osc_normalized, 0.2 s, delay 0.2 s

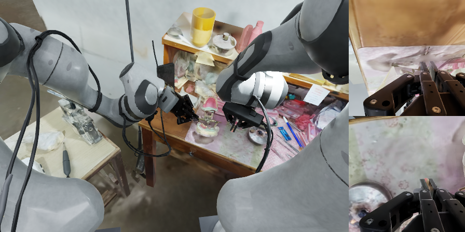R 371 -310 43, -8 6 -99, 63 78 0, 6. L 437 -170 37, -10 -72 -69, 95 -28 16, 8. Camera -68 20 736, 59 -12 -80, -12 -99 6

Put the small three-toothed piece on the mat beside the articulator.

[0.000, -0.001, -0.036, 0.000, 0.000, 0.000, 1.00, 0.000, 0.000, 0.000, 0.000, 0.000, 0.000, 1.00]
